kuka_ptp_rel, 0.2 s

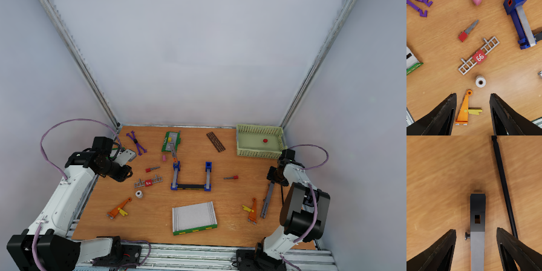R joints -19 102 66 -39 2 6, 349 -432 51, 23 -11 -97, -44 -90 -1, 46. L joints 3 78 74 -69 9 27, 286 290 201, 30 -15 -94, -43 -90 0, 38. Camera -51 -64 895, 63 2 -77, 3 -100 0

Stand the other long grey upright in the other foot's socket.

R: PTP_REL {A1 -0.39, A2 1.74, A3 -0.80, A4 2.35, A5 -0.37, A6 -0.47}
L: PTP_REL {A1 0.08, A2 -0.05, A3 0.02, A4 -0.33, A5 0.16, A6 0.18}
L: GRIP(38.7)
